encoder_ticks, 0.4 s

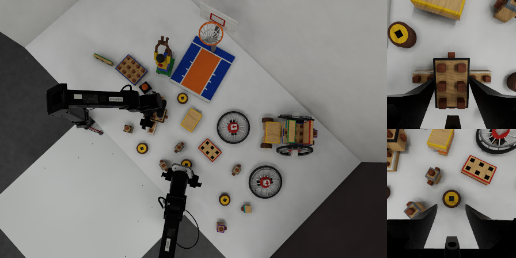R joints 36 42 29 -44 5 5, 174 -194 50, 44 25 -86, 49 -87 0, 64. L joints -37 94 61 -41 6 23, 259 85 35, 12 -24 -96, -87 -49 2, 69. Camera 244 -179 1233, 8 7 -99, 71 -70 0
2455,2527,2379,1543,2106,2108,64,1625,3118,2739,1576,2115,2310,69

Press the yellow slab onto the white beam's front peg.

2451,2615,2482,1498,2100,2122,64,1629,3096,2757,1534,2110,2313,68
